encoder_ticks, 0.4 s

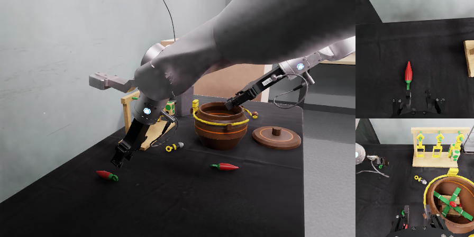R joints 96 0 -115 -105 130 -25 -77, 421 96 169, 78 14 -61, 14 -99 -5, 33. L joints -84 37 107 -64 -119 32 29, 627 280 57, 50 0 -87, 0 -100 0, 30. Camera 275 695 364, 42 -83 -37, -90 -44 -2
3142,2047,734,855,3532,1760,1167,33,1091,2467,3269,1321,690,2414,2377,30

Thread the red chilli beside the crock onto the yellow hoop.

3105,1986,759,951,3600,1849,1206,33,1090,2386,3294,1526,768,2480,2199,30
